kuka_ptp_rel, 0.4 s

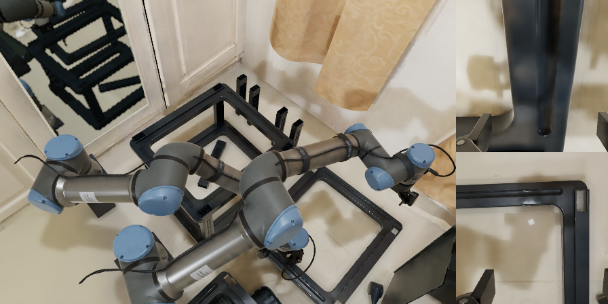R joints -107 -152 -38 -74 92 -21, 808 -607 304, 11 -1 -99, 4 -100 1, 87. L joints -140 -162 -54 -70 102 34, 420 -399 48, -2 34 -94, -100 -7 0, 88. Camera -25 -670 1494, 36 41 -84, 76 -65 0

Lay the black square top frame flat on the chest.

R: PTP_REL {A1 -4.69, A2 -14.69, A3 4.00, A4 8.03, A5 -0.13, A6 -5.62}
R: GRIP(87.1)
L: GRIP(87.4)
